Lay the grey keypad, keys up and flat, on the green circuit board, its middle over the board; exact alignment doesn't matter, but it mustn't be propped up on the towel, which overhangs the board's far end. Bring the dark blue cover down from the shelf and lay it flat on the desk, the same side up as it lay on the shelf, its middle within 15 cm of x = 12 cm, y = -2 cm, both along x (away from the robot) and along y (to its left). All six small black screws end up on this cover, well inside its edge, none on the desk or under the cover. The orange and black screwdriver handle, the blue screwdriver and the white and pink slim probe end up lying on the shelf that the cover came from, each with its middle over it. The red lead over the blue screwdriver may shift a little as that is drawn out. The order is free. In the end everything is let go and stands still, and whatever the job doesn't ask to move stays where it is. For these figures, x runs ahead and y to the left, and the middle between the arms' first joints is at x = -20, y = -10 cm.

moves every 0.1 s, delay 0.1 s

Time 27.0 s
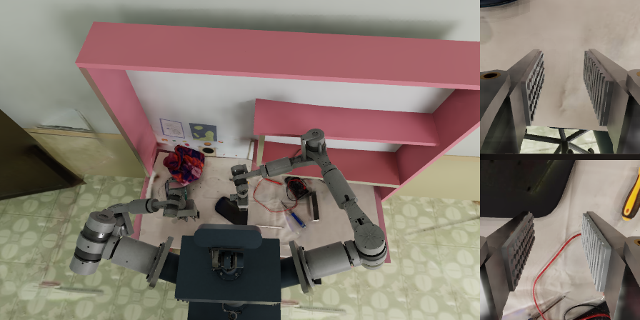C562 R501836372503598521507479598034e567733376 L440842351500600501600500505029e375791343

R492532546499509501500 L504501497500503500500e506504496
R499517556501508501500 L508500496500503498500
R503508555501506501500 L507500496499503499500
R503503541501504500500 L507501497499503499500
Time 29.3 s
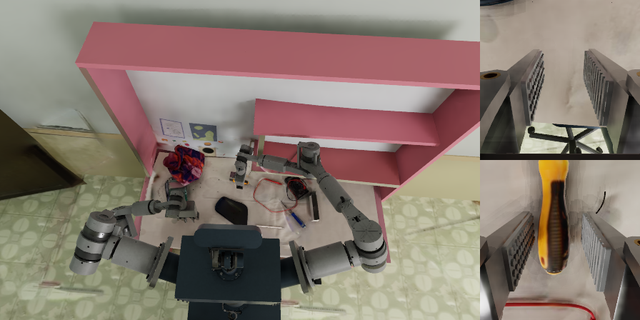C562 R503857406504598520521479595034e565747371 L441842350500600500600500501029e378793341

R500500500
hold
hold
R501500500500501500478
R501500500500501500478
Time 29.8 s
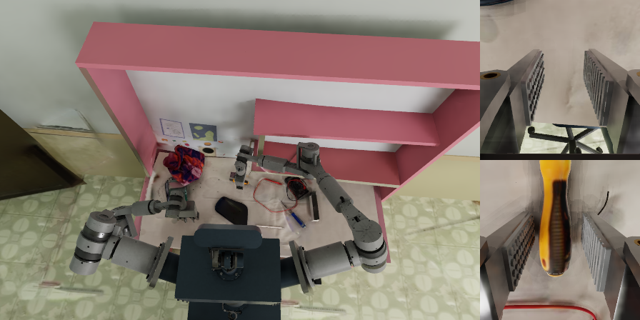C562 R503858406504598520521479596031e565748371 L441842350500600500600500501029e378793341

R500500500500500500484
R500500500500500500491
R500500500500500500491
R500500500500500500491
R500489497
R499478494
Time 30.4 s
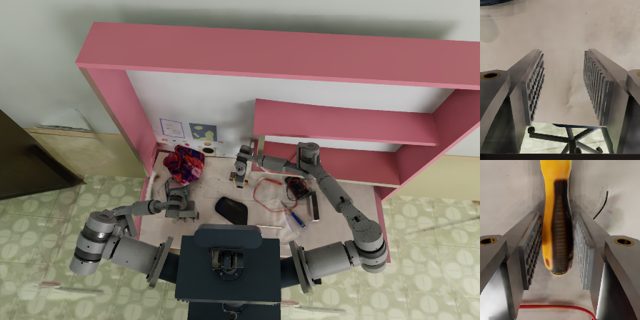C562 R503857405504598520521480596022e565747371 L441842350500600500600500501029e378793341

R499475482
R499476468
R501474454
R501470446
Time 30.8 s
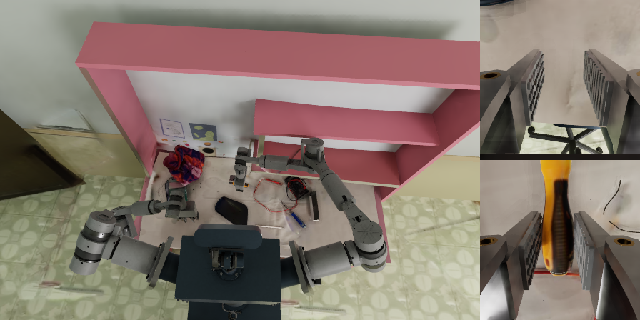C562 R502847394504598520522480595022e568742374 L441842350500600500600500501029e378793341

R505459453501500500490
R508449461502501499490e502484505
R510442471502502500490e503481505
R510440474501502501490
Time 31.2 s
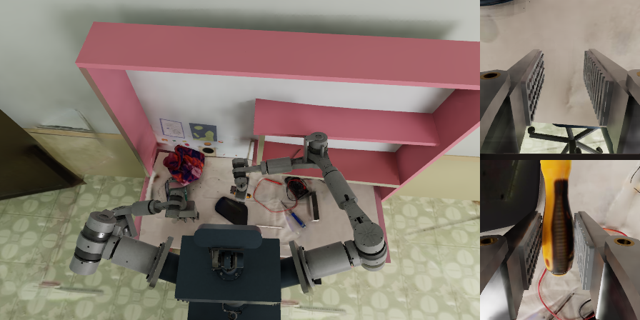C562 R505828375506598521524478595022e570735376 L441842350500600500600500501029e378793341

R521442487502502500490
R528446495502502500490
R540459513
R549471526
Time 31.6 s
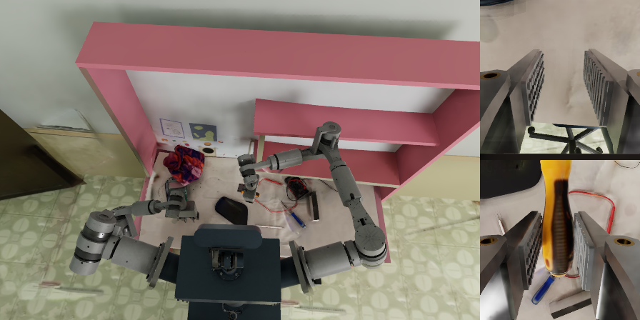C562 R515805369506597523527477593022e577723380 L441842350500600500600500501029e378793341

R555482536e565488506
R555488539e567491500
R548497543501503500490
R539501546502503500490
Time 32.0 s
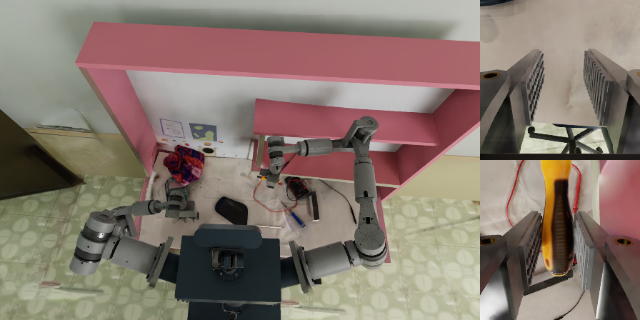C562 R537798384506597524527475593022e601717381 L441842350500600500600500501029e378793341

R522507544502504499490
R509513541502505499490
R501514523
R501512509
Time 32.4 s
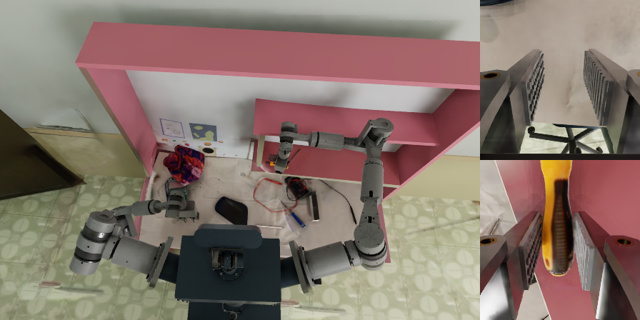C562 R546802402508596526532472591022e611717379 L441842350500600500600500501029e378793341

R500506502
hold
hold
hold
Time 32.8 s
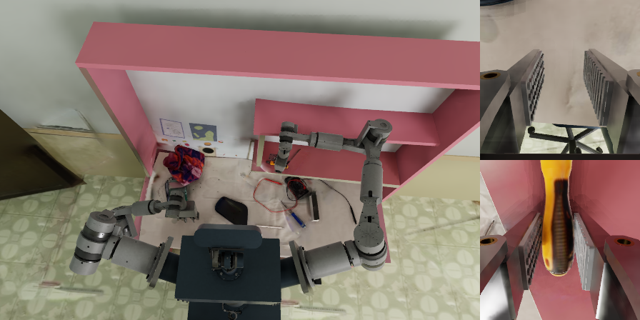C562 R546803402509596526532473591022e611718379 L441842350500600500600500501029e378793341

R500500500500500500514
R500500500500500500514
R499490499500500500512
R499480498
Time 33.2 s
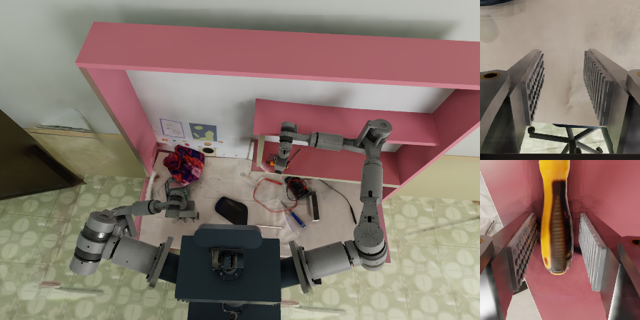C562 R546802401509596525532473591034e612717379 L441842350500600500600500501029e378793341

R503478493
R508481486
R517494472
R524506461
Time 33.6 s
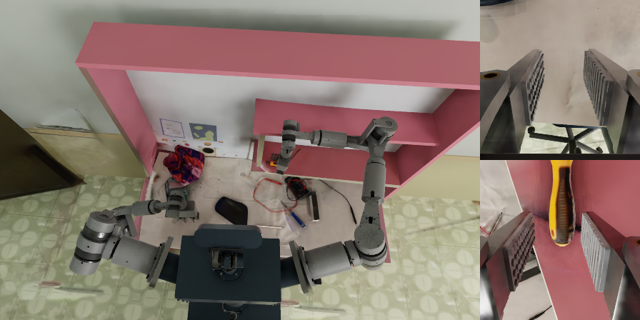C562 R548795396508596526532473591034e613713378 L441842350500600500600500501029e378793341

R530512453500498499500
R532514449
R521522450499498499500
R511526456498496498500
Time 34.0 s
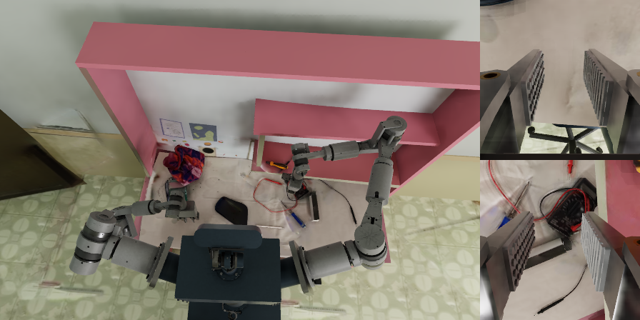C562 R558803372507597524531475592034e614706377 L441842350500600500600500501029e378793341

R496533467496494496500
R481541474494493495500
R470549471491494497500
R468549472491494498500
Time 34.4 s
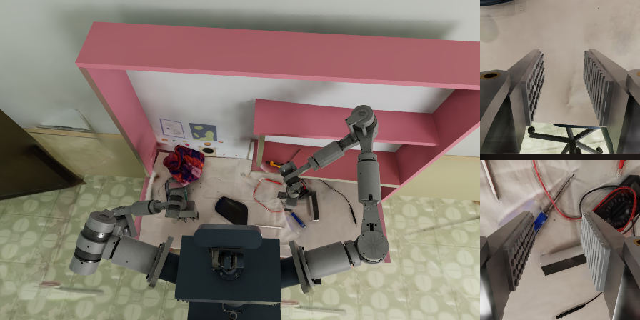C562 R553817361510598518523480595034e596697379 L441842350500600500600500501029e378793341

R467549473491494498500
R466549473491495497500e461550498
R468546474492495497500
R470543475492495498500
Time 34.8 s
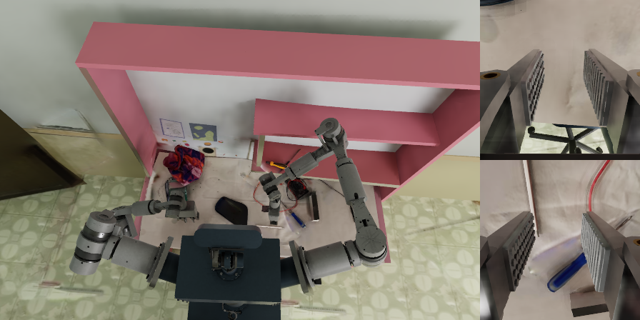C562 R538838351512599506514492599034e581717381 L441842350500600500600500501029e378793341

R478532482494497499500
R486521488496498499500
R494510494
R498503497e501507499
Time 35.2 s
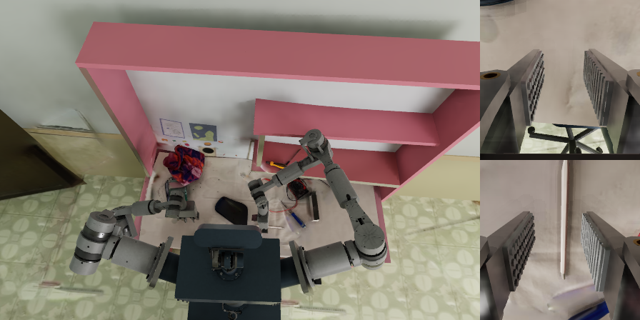C562 R530849345513599499510500600034e572729378 L441842350500600500600500501029e378793341

hold
hold
hold
hold
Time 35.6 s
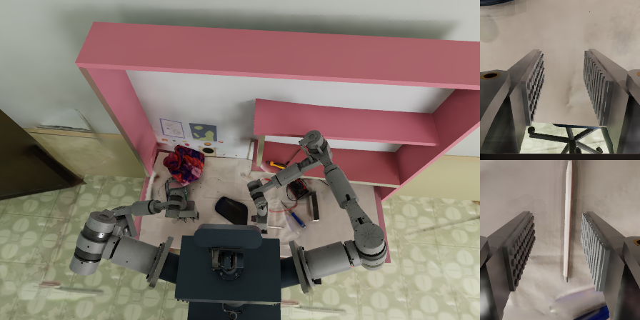C562 R530850344513599499510500600034e572731378 L441842350500600500600500501029e378793341

R505507503500500500486
R510513507500500500486
R510518505500500500489
R507520503
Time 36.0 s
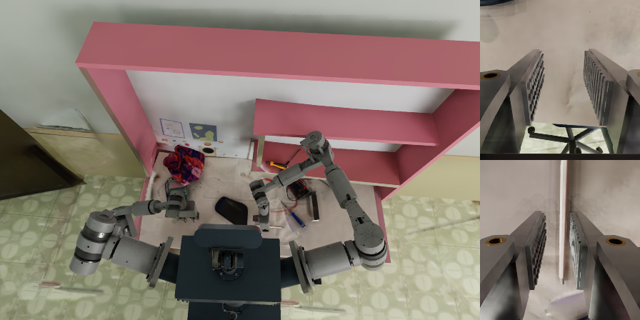C562 R532854346513599499509500600017e574733378 L441842350500600500600500501029e378793341

R504514501
R501508500
R500504500
hold
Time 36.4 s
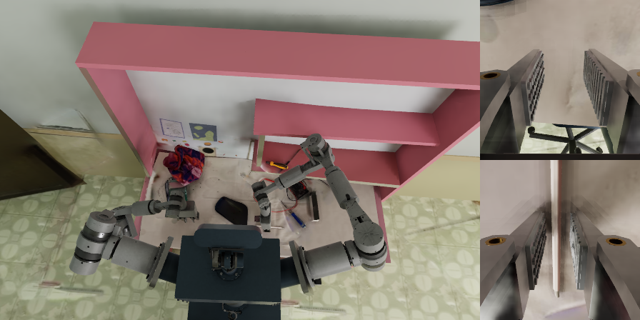C562 R534858346513599499510500600018e576736377 L441842350500600500600500501029e378793341

hold
hold
R500500500500500500482
R500499499500500500482
R500498499500500500489
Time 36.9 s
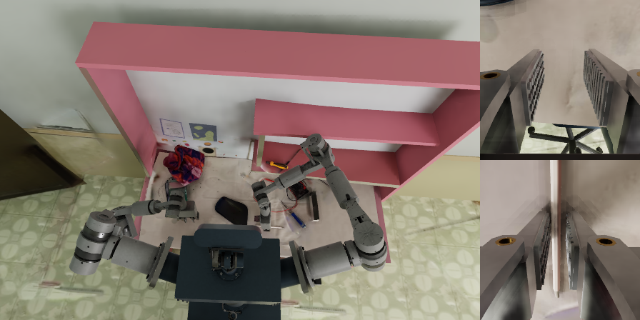C562 R533858346513599499510500600008e576736377 L441842350500600500600500501029e378793341

R500498500500500500495
R500499501500500500495
R500500500500500500495
hold
R499489499
R499477499
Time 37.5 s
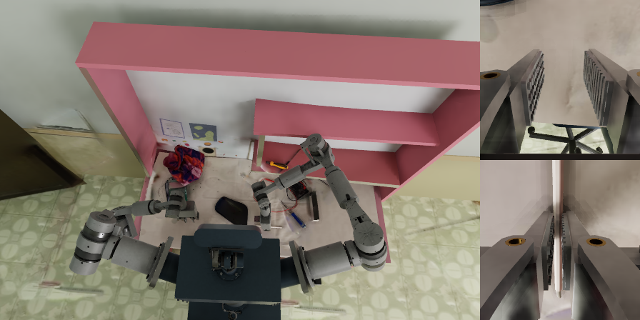C562 R533856346513599499509500600005e576733378 L441842350500600500600500501029e378793341

R499458504501499500495
R500444509502498500495
R502439520504497501495e515457507
R505439527506496501495e521457505
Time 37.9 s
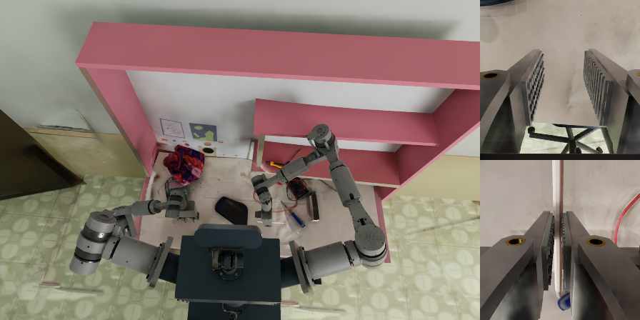C562 R534839348514599501507498600005e578721380 L441842350500600500600500501029e378793341

R507439528506496500495
R506438529505496500495
R512441532506495501495
R519445535507495501495
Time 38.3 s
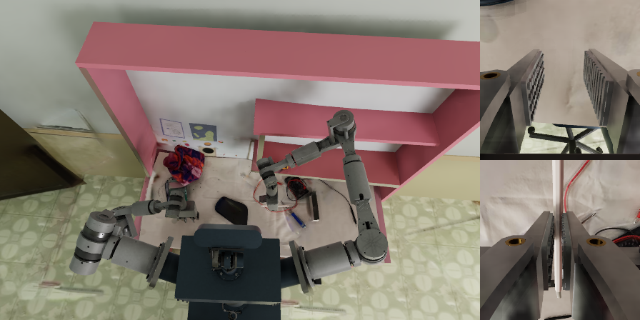C562 R538810361513599511499489599005e590700379 L441842350500600500600500501029e378793341

R533458537504498500495e553469492
R544470539e565480490
R554486537
R557497536
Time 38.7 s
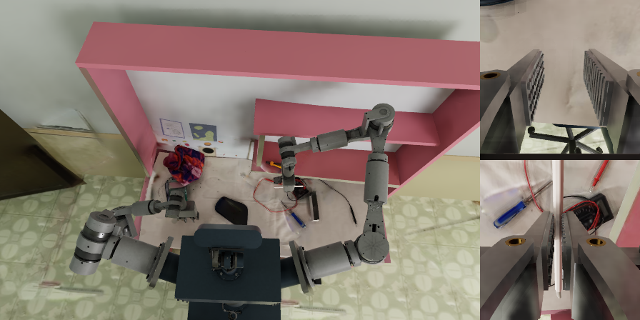C562 R553797375513598515496486599005e608689375 L441842350500600500600500501029e378793341

R553504537
R547507539501501500495
R528512537504497501495
R511515536507494501495
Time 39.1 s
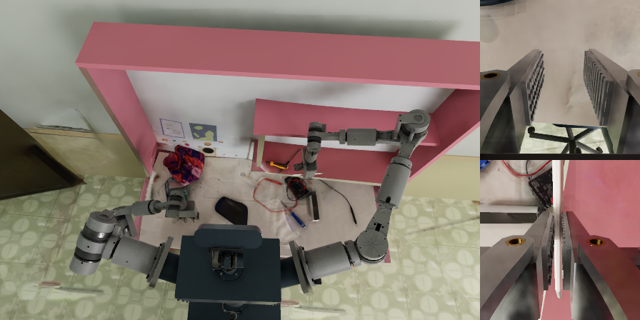C562 R574799390513598517495484599005e629689369 L441842350500600500600500501029e378793341

R502514521505496500495
R501512508
R500507502
R500502500
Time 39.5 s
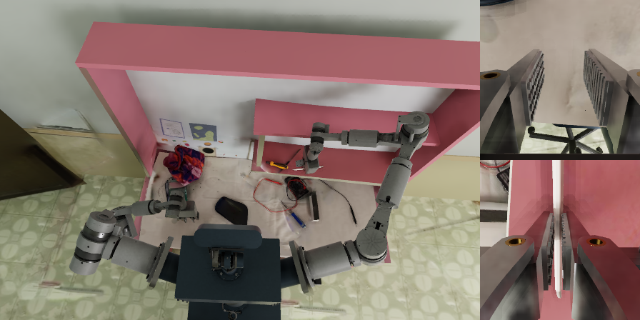C562 R576804398511597523490478597005e631692368 L441842350500600500600500501029e378793341

hold
hold
R500500500500500500531
R500500500500500500531
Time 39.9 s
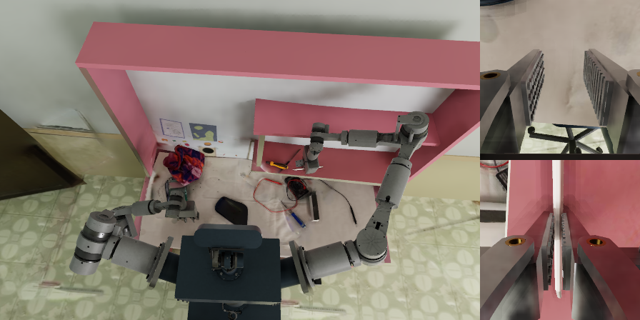C562 R575804398511597523490479597007e631692369 L441842350500600500600500501029e378793341

R499490498500500500527
R498479497501500500509
R491484489500504501500
R485494481498508502500
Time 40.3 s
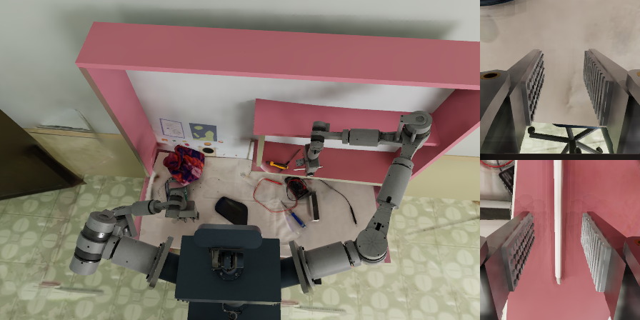C562 R575799396512597523492478597034e630690368 L441842350500600500600500501029e378793341

R474508466497513503500
R466519456496517504500
R464525450495518505500
R465527449495520505500
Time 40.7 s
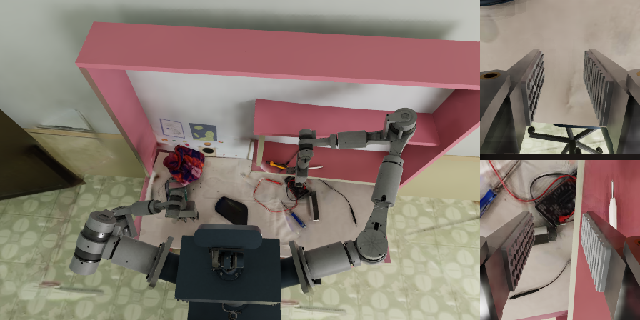C562 R563803382510598516516483597034e621693373 L441842350500600500600500501029e378793341

R482536454494521504500
R498544460492522505500
R519551470491523505500
R532555477491523505500
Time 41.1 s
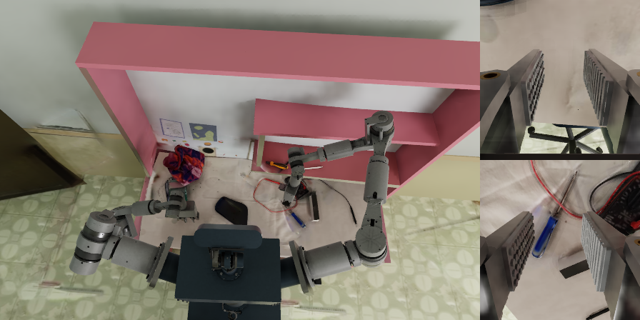C562 R556820364505600504548495588034e616706377 L441842350500600500600500501029e378793341

R538554481492523504500
R536551482492522504500
R528537486494516503500
R521525491496510501500
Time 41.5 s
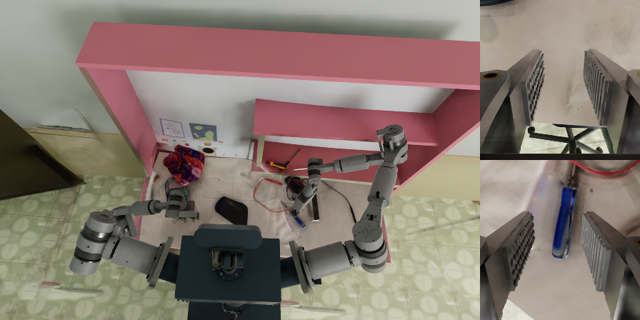C562 R571843355496600491575509566034e633719370 L441842350500600500600500501029e378793341

R508512496498505501500
R503503499
hold
hold
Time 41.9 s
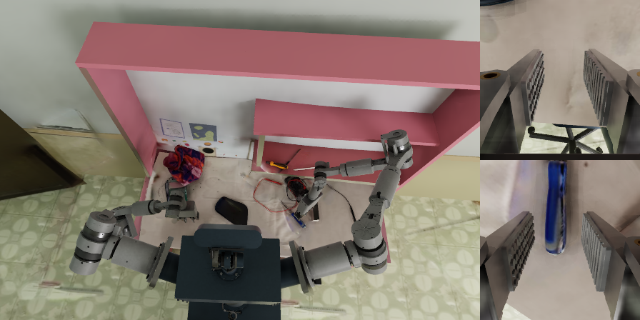C562 R573846355495599490578510562034e637723368 L441842350500600500600500501029e378793341

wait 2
R499507499500501500500
R499514498500502500500
R498521497500503500500
R498526496500503500500
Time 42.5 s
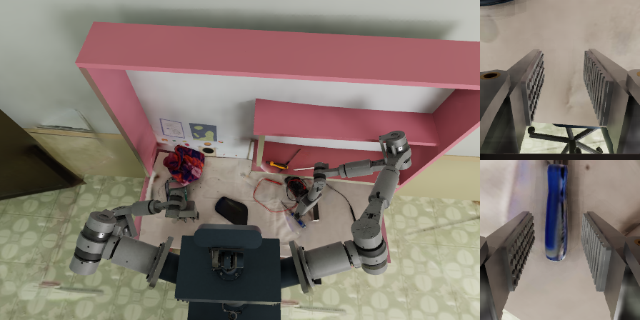C562 R572849355494599491579510561034e637725368 L441842350500600500600500501029e378793341

R499523496
R500517497
R500508498
R500502499
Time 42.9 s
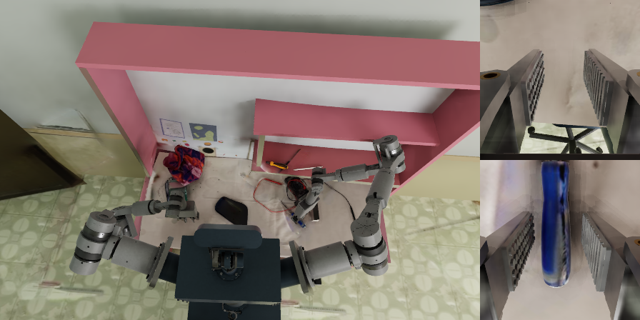C562 R571857354494599491580510559034e635731368 L441842350500600500600500501029e378793341

hold
hold
R500500499500500500478
R500500499500500499478
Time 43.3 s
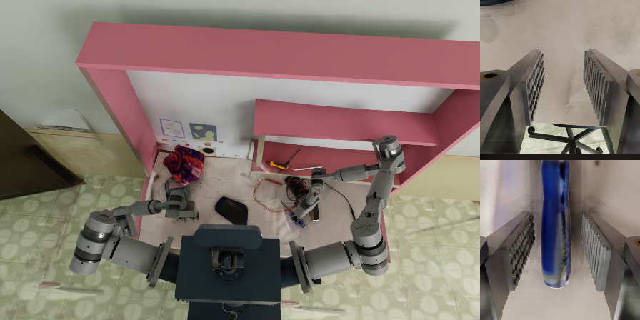C562 R572857354494599491580510559032e635731368 L441842350500600500600500501029e378793341

R500500500500500500484
R500500500500500500492
R501500499500500500492
R500500500500500500492
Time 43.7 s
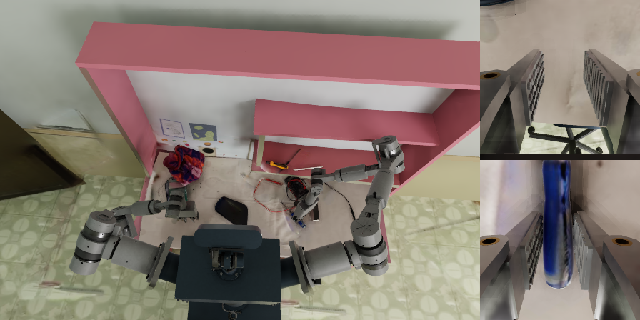C562 R571857353494599491580510559021e635732368 L441842350500600500600500501029e378793341

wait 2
R506496492497500498490
R512492485494500496490
R517490479493500494490
R520488475492500493490
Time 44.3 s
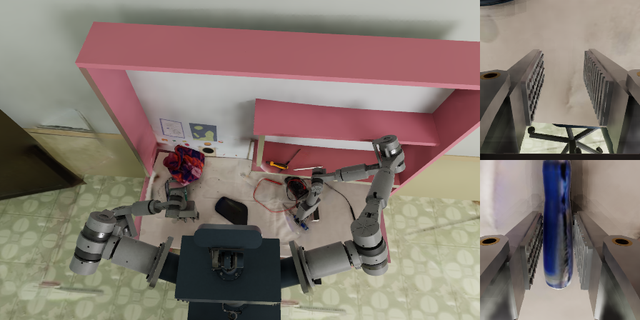C562 R575856349498599484581511558021e635731368 L441842350500600500600500501029e378793341

R521487475491500493490
R520486477491500493490
R512478489496499495490
R504470501500497498490
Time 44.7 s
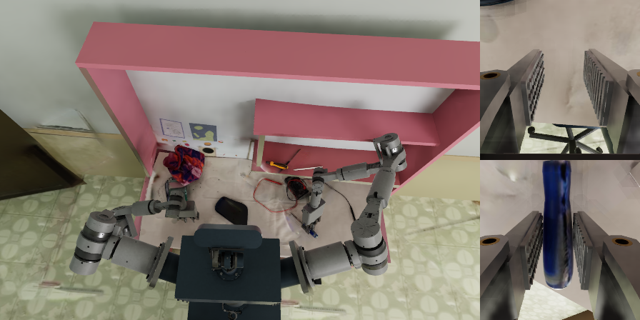C562 R584848338509595472581509558021e635726369 L441842350500600500600500501029e378793341

R489462513504495501490
R477457520507494502490
R462459525509493502490
R454463527509493503490
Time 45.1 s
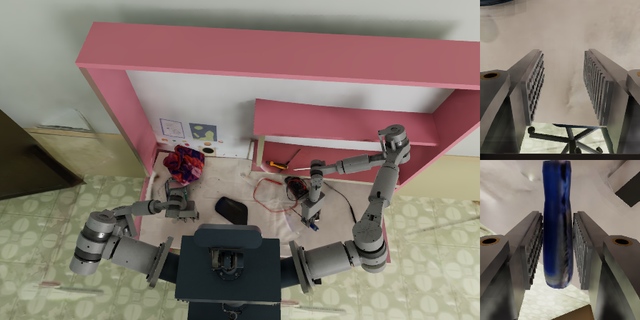C562 R578833344510597479577506564021e631716371 L441842350500600500600500501029e378793341

R450465526509493504490
R452465526509493503490
R453464529510492504490
R456464532511492504490
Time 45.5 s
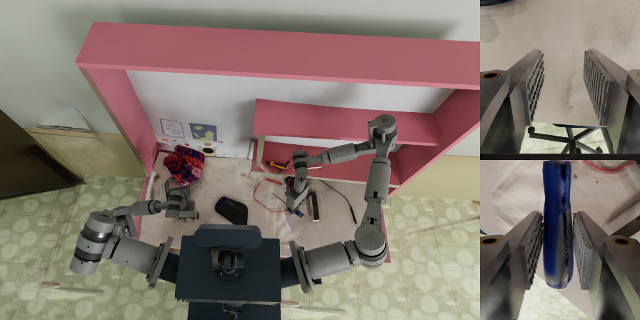C562 R558818355507600493569500572021e618707377 L441842350500600500600500501029e378793341

R473464539512488501490
R488463546513484498490
R508468551514481495490
R522472552514480493490
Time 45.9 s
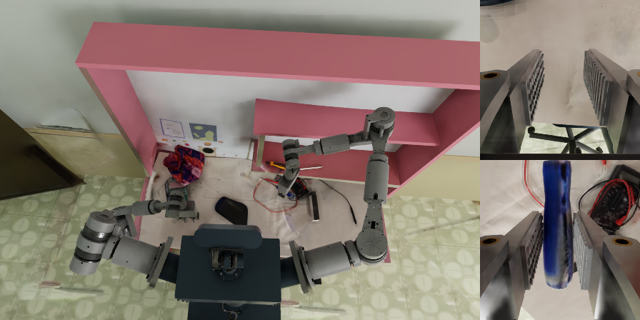C562 R550804373507599513553485583021e611696377 L441842350500600500600500501029e378793341

R531476551513481493490
R532478551513481494490e531485487
R525493551511485495490
R517507551508489496490
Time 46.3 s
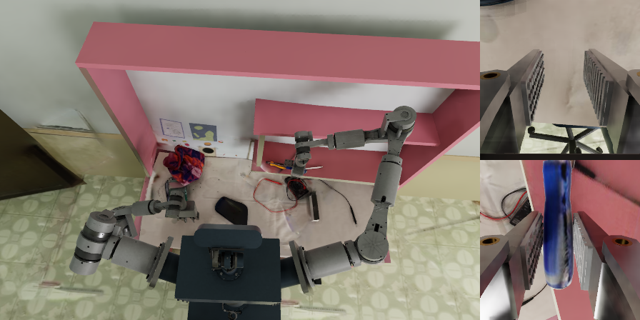C562 R562794396511593535524464590021e619689372 L441842350500600500600500501029e378793341

R510516541505493497490
R504519533503496498490
R500517518
R501513507
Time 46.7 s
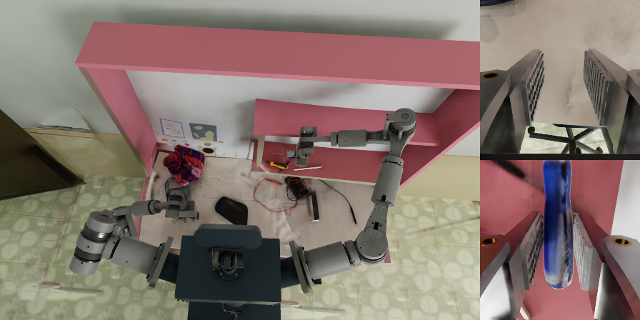C562 R567800412511590542513456589021e623693372 L441842350500600500600500501029e378793341

R500507501
hold
hold
hold
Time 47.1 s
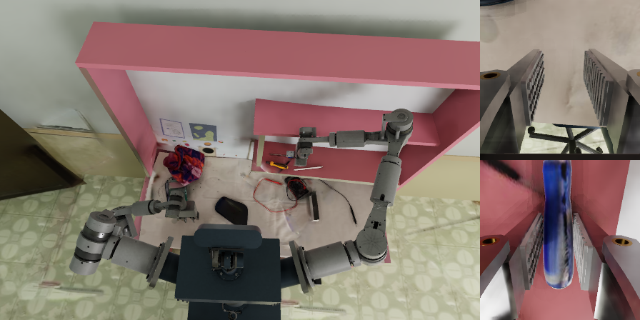C562 R567803412511590542513457589021e622694373 L441842350500600500600500501029e378793342

hold
R500499500500500500515 L499502509500497500488
R500499500500500500515 L498503519500494500488
R500491498500500500513 L497505536500490500491
R499483496500500500505 L497507549500487500500
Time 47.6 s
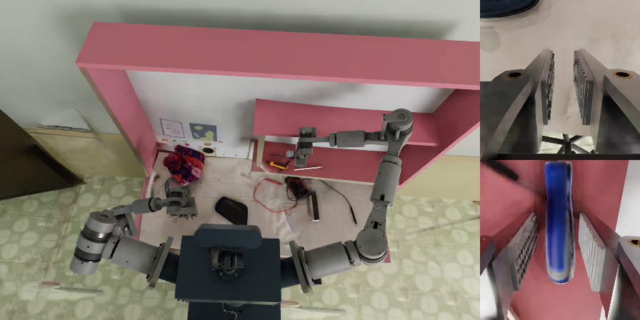C562 R566802412511590542513457589032e622694373 L441843356500600500600500508014e378792343

R499483487498500500500 L495508556500485500500
R499488478495500501500 L495508559500485500500
R500499463490500502500 L495507557501485500500
R500508452486499503500 L496507554501486500500
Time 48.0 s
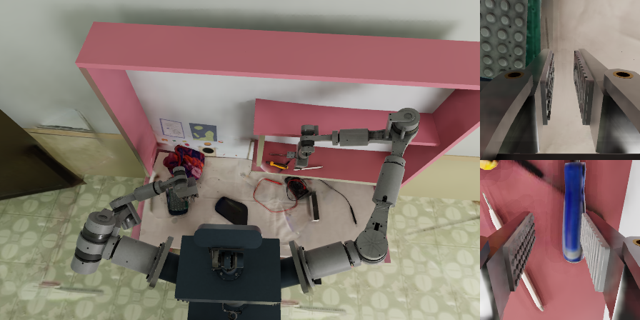C562 R565797405509593536514463592033e624691371 L440847379500600500596500529015e378788350

R501511450485499504500 L497505538500490500500
R502512451485500503500 L498502525500494500500
R501509464489500502500 L499501512
R500506477493500502500 L500500503
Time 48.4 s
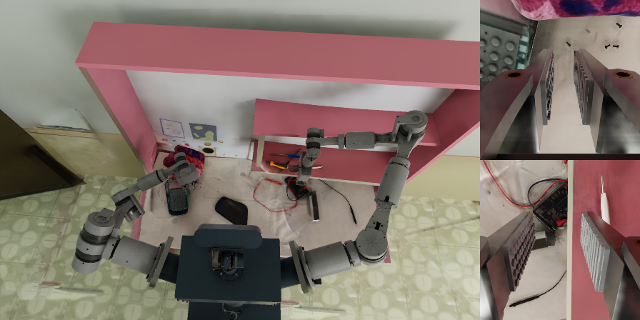C562 R565802383504599514514485598033e629692369 L439849394499600501591500542015e380785355

R501502489497500501500
R501500497
hold
hold
